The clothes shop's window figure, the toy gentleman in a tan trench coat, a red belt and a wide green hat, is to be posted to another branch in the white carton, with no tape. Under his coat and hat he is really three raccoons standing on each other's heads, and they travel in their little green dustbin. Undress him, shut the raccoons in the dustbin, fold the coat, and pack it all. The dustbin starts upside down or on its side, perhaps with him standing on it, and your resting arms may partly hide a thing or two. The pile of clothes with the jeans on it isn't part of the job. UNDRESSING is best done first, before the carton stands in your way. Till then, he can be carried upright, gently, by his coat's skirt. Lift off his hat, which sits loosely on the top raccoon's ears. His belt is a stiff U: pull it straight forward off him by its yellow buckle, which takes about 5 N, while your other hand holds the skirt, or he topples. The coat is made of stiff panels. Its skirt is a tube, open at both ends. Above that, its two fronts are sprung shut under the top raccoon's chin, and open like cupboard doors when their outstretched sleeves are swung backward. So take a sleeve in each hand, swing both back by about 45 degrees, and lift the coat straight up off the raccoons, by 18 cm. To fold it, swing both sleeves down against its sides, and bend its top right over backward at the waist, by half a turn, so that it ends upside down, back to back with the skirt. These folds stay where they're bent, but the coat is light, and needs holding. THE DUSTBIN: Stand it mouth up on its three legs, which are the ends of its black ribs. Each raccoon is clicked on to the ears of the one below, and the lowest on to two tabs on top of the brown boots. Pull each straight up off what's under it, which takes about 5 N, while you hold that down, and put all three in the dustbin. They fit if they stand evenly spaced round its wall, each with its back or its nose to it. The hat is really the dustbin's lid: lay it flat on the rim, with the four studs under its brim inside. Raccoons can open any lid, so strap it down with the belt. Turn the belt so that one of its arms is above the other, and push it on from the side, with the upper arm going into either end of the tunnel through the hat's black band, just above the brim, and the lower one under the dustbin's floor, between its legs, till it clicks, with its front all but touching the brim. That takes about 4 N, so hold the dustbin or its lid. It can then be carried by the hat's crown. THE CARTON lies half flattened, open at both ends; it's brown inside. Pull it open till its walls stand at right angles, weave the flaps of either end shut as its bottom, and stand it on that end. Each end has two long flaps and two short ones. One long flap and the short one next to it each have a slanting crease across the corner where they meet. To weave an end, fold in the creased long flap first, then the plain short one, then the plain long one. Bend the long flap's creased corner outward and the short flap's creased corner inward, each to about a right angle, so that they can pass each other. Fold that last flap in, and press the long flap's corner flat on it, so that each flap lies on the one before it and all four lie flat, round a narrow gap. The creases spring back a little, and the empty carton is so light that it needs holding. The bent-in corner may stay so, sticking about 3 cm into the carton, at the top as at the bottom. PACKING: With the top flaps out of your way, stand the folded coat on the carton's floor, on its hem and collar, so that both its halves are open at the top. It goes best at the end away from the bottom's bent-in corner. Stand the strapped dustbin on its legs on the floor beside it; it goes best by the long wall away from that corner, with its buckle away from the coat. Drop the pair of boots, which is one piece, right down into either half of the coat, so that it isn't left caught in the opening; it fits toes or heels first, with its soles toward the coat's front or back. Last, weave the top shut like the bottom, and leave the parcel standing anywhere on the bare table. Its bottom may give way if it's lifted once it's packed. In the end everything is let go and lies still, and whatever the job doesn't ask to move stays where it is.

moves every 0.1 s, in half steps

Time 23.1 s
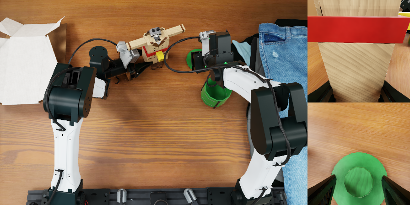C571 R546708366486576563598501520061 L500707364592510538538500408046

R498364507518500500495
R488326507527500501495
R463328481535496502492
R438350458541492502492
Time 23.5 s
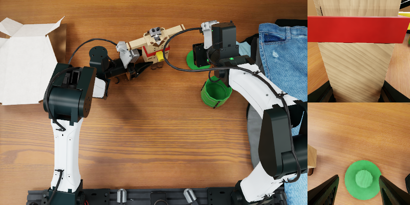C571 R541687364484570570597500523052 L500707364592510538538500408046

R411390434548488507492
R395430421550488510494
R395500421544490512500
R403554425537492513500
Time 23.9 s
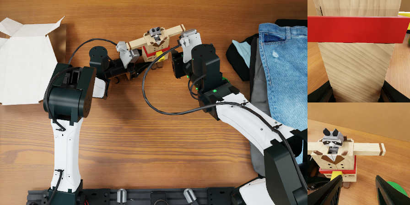C571 R521674355470544584594499534045 L500707364592510538538500408046

R442578439520498509500
R473586458508504504500
R503560479499508498500
R514534488496508495500
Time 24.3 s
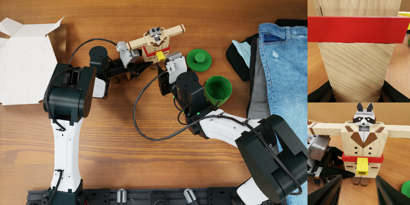C571 R511685347464533587592500539045 L500707364592510538538500408046

R517512496497508497500
R515510496499506498500
R513510494499506498500
R513510494497506497500
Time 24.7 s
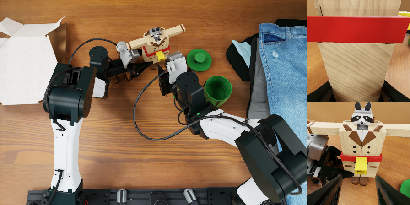C571 R511685347465533588593500537045 L500707364592510538538500408046

R513510494
R513510494
R513508494
R512508495
R512508495
R512508495
R512508495
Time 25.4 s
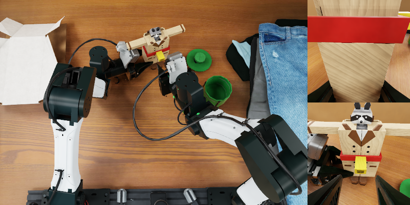C571 R511686347465534588593500537045 L500707364592510538538500408046

R512508495
R510508494
R509504495
R505500496
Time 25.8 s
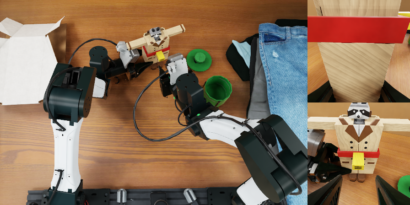C571 R513687347467535588594499535045 L500707364592510538538500408046

R502496499
R502496499
R502496499
R502496499
R502496499
R502496499
R502496499
R502494499
R500494500
R500494500
R500494500
R492474522508500506500
R486456543513500510500
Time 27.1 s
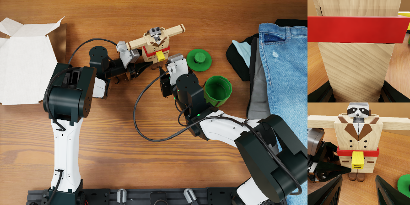C571 R512687347467534588594499535045 L500707364592510538538500408046

R479466562514498507500
R472480573509496505500
R477496566507496502500
R482500559506496501500
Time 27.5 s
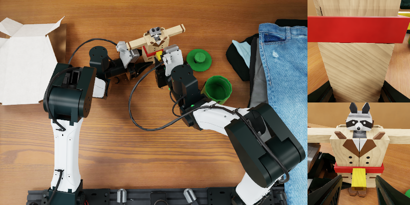C571 R509687355467532589594500535045 L500707364592510538538500408046

R487492547506496501500
R489488540507496502500
R494504515502498499500
R496526495495500497500
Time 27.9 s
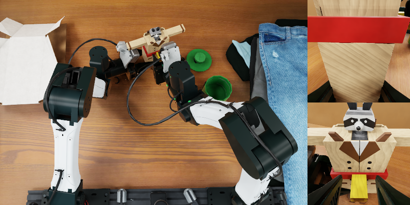C571 R508688358467532589594500535045 L500707364592510538538500408046

R498522494495500497500
R500520497
R500518497
R499516498
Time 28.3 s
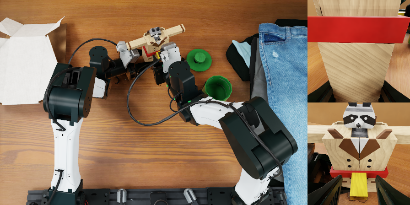C571 R508689358467533589594500535045 L500707364592510538538500408046

R499516498
R499516498
R499516498
R502516499
R502514499
R500508500
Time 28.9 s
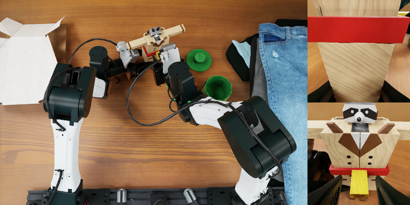C571 R508690357467534588594500535045 L500707364592510538538500408046

R500506500
R500506500
R500504500
R500504500
hold
R500504500
R500504500
R500504500
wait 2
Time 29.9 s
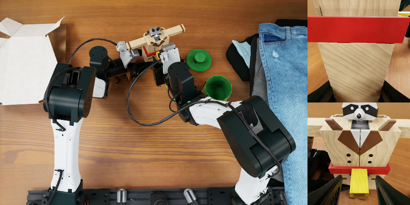C571 R508691357467534588594500535045 L500707364592510538538500408046

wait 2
R500500500500498500492
R500500500500498500492
R500500500500498500484
R500500500500498500484
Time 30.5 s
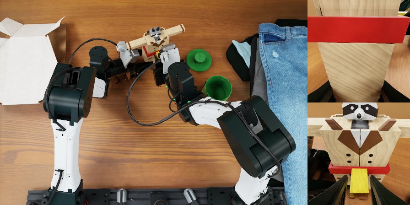C571 R508691357467534588594500535031 L500707364592510538538500408046

R500500500500498500484
R500500500500500500485
R500500500502500499487
R500500500502500499487
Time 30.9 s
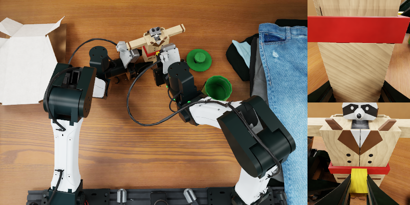C571 R508691357467534588594500535019 L500707364592510538538500408046

R500500500500498500492
R500500500500498500492
R500488500504500502492
R500476500507500502490
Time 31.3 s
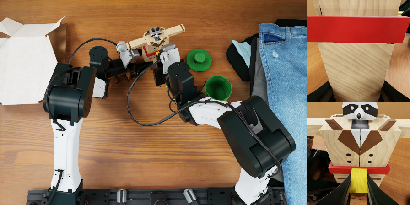C571 R508691357467534588594500535019 L500707364592510538538500408046

R504472492508502504490
R504468483509504505490
R508470472507506505490
R510472465507510505490
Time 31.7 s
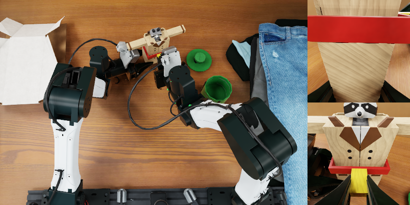C571 R509691355468533589594500534019 L501707364592510537537501407046

R514474454507510505490
R516476450507510505490
R520476439504508505490
R522476432504506505490
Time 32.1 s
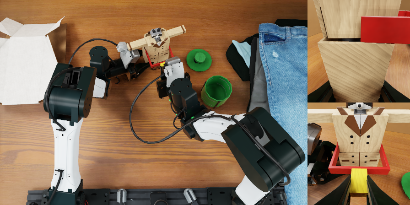C571 R512691345471533590595500531019 L501707364592510537537501407046

R523476428505504506490
R522478430507504505490
R517474449508506506490
R514466467509506508490
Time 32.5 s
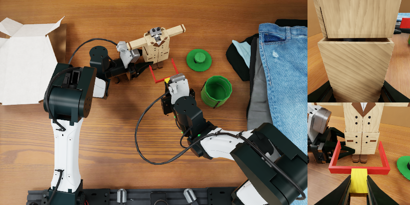C571 R515693334471535589595499531019 L501707364592510538538500407046

R510478487505506506490
R508494494501506502490
R504492499
R503490500
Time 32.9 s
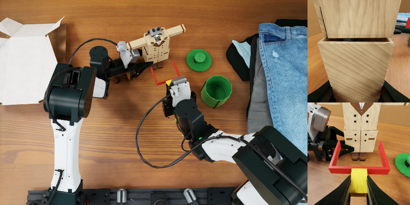C571 R516693332472535589595499530019 L501707364592510538538500407046

R503490500
R503490500
R501490502
R501490502
R501488502
R501488502
R501488502
R501488502
R501488502
R501488502
R500490500
R500488500
R483460496500492500490
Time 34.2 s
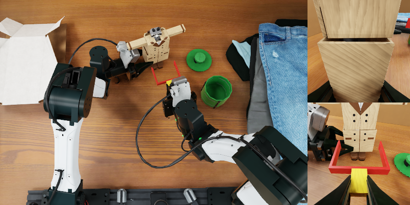C571 R516694332474537589596498529019 L501707364592510538538500407046

R468432490497482497490
R462416464482470484490
R454410445468460474490
R455428421452454464490
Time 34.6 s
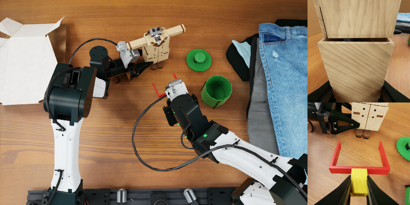C571 R517694323475561576592489539019 L501707364592510538538500407046

R451446413443450459490
R450456409437450459490
R450460409434452461490
R452470405430458460490
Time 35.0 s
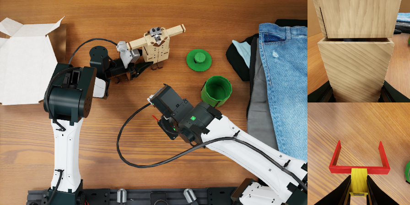C571 R516691304490593535575484564019 L501707364592510538538500407046

R452476402426460458490
R453484409431468464490
R454492416436474470490
R461506441455482483490
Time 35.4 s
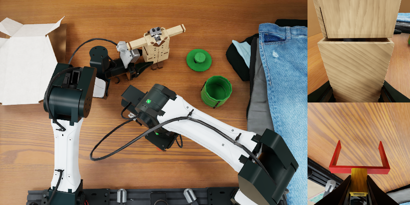C571 R514691285522597489559496581019 L501707364592510538538500407046

R463516465471488496490
R478528480484494503490
R492536484488496502490
R494532487493496504490
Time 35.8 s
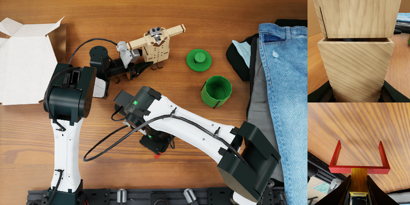C571 R512696282525595481557501582019 L501707364592510538538500407046

R500526487493496501490
R502512493496496498490
R507504499499498496490
R506502501
R504502499
R503502497
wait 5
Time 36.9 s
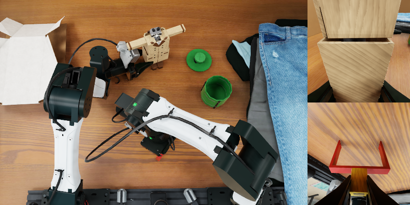C571 R513698281527594480557501582019 L501707364592510538538500407046

hold
hold
hold
R500500500500498500526 L500500500500500500530
R500500500500498500526 L500500500500500500530
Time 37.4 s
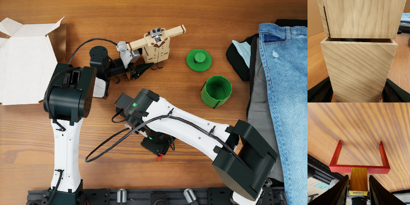C571 R513698281527594480557501582036 L501707364592510538538500408066

R501500502500498500516 L500500500500500500518
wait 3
R489488509504500505500 L497484500504502499500
R477476516508500509500 L494470502510502499500
R477452519509500514500 L472468492510502499500
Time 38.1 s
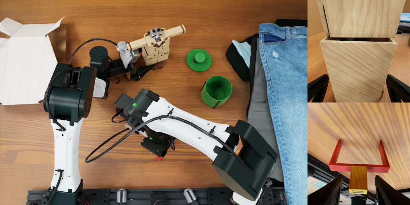C571 R513697281528594480557501582043 L500707364592511538538500408075

R475428523510502515500 L450464484510502499500
R480416535512516524500 L423462476508500501500
R480412548515532534500 L408460470508500501500
R498430572524558548500 L417434473492488494492
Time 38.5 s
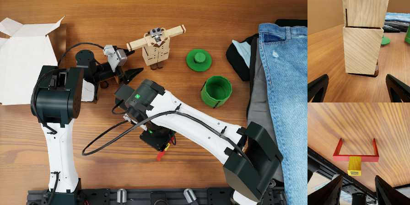C571 R512689286520596483562501579043 L488706360590512542542497409073

R512450589531580555500 L433414476476474486492
R521462600533594564500 L477378475454460470489
R528466596527600566500 L505358478436448457492
R525462599523600574505 L507362486427436438490
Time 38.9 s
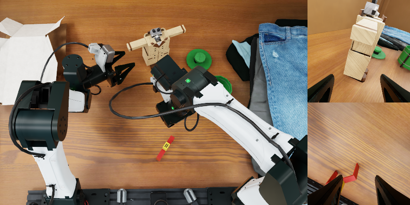C571 R516685305483599505588513545045 L484688353582512556557471423059

R524458600521598579505 L508372491427430425493
R524458600518592587500 L493408498427426410493
R525458599516588591500 L484430500429424400500
R528470599510582596500 L480470501433426389500
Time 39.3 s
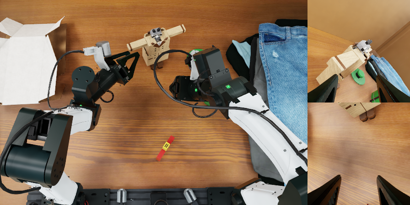C571 R520682326454579540588548507048 L488674349564505577555427460050

R527480600507576601500 L477496501439428384500
R531482602506564607500 L473512502449434389500
R532486604506556613500 L473524502457440393500
R537480615510542612500 L473530505467454420500
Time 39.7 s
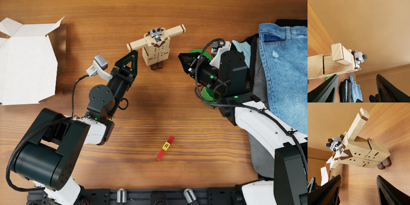C571 R525676349441534573550587500048 L488673347540497592515402490050

R540470626516534612500 L474530506478466445500
R538480601509522592500 L469520510487478472500
R534492578501514572500 L476518509492490491500
R514496538492506546500 L485516507494496499500
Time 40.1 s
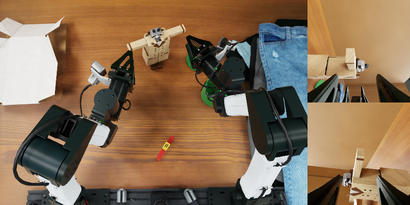C571 R529678364443502582509599504048 L485675348530497595499400497050

R495502509488500526500 L494516505
R494494499493500514500 L493516504
R500490500498500510500 L494516505
R500490500499500506500 L494516505
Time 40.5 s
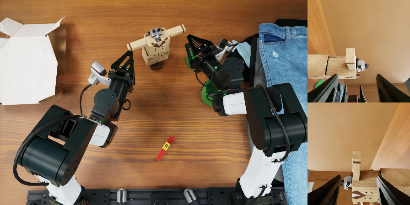C571 R529679364443502582503600500048 L485675348530497595499400497050

R500492500 L494516505
R500490500 L494516505
R500490500 L494514505
R500490500 L494510505
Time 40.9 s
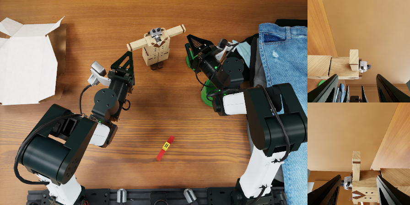C571 R529679364443502582502600499048 L485677348530499595499400499050

R500490500 L495506504
R500490500 L497504503
R500490500 L497504503
R500492500
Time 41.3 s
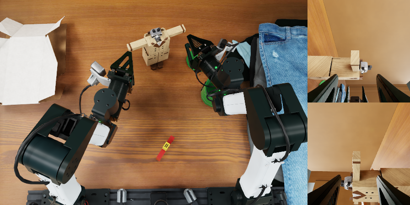C571 R529679364443502582502600499048 L485677348529499596500400499050

R500492500 L497502503
R500492500
R500492500
R500492500
R500492500
R489476515507496502500 L501488520503496497500
R480460529513494503500 L502472540507490496500
